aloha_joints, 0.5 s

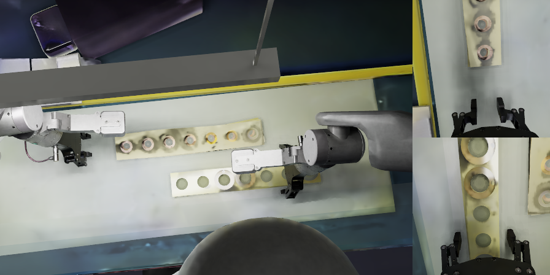R joints 82 50 -121 -118 46 49 17, 267 -125 19, 0 18 -98, 100 1 0, 70. L joints -74 67 100 -99 -19 22 -55, 353 280 51, 0 -25 -97, -100 -1 0, 31. Camera 113 51 1118, 21 -2 -98, -9 -100 0
[-1.284, 1.171, 1.751, -1.728, -0.323, 0.390, -0.964, 0.43, 1.436, 0.868, -2.106, -2.068, 0.810, 0.849, 0.305, 1.00]

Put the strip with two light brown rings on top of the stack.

[-1.284, 1.171, 1.751, -1.728, -0.323, 0.390, -0.964, 0.42, 1.425, 0.859, -2.111, -2.060, 0.803, 0.842, 0.300, 0.55]
